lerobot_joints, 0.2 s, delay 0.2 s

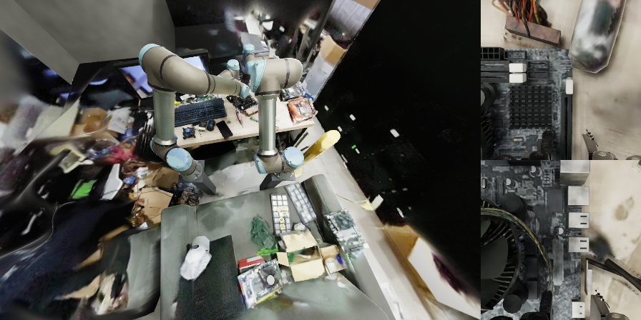R joints 96 -48 73 -115 -88 69, 712 -80 36, -2 5 -100, 88 47 1, 32. L joints 50 -59 96 -127 -90 -67, 574 11 28, 0 0 -100, -47 88 0, 25. Camera -294 -4 874, 39 -2 -92, -2 -100 1
{"right_j1.pos": 96.5, "right_j2.pos": -47.5, "right_j3.pos": 73.4, "right_j4.pos": -115.1, "right_j5.pos": -87.5, "right_j6.pos": 69.0, "right_grip.pos": 37, "left_j1.pos": 50.5, "left_j2.pos": -59.4, "left_j3.pos": 95.8, "left_j4.pos": -127.5, "left_j5.pos": -90.2, "left_j6.pos": -67.0, "left_grip.pos": 29}

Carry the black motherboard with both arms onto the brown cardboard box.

{"right_j1.pos": 96.5, "right_j2.pos": -46.9, "right_j3.pos": 73.7, "right_j4.pos": -115.8, "right_j5.pos": -87.5, "right_j6.pos": 69.0, "right_grip.pos": 37, "left_j1.pos": 50.5, "left_j2.pos": -59.0, "left_j3.pos": 96.2, "left_j4.pos": -128.2, "left_j5.pos": -90.2, "left_j6.pos": -67.0, "left_grip.pos": 29}
